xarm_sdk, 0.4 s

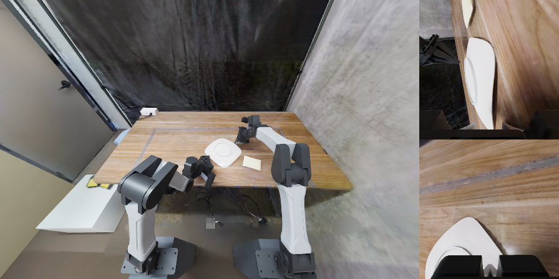R 571 -142 48, 55 41 -73, 8 -90 -44, 0. L 452 51 28, 66 -64 -39, -28 28 -92, 40. Camera 30 15 650, 69 3 -72, 2 -100 -2
right.set_servo_cartesian([570.7, -141.7, 48.4, -149.2, -31.5, -11.9])
right.set_gripper_position(0)
left.set_servo_cartesian([451.9, 50.5, 27.6, -113.2, 0.1, -134.3])
left.set_gripper_position(461)

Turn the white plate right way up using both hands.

right.set_servo_cartesian([583.0, -129.6, 31.1, -148.0, -31.8, -13.0])
left.set_servo_cartesian([459.8, 47.6, 28.3, -112.5, 0.9, -133.8])
left.set_gripper_position(466)
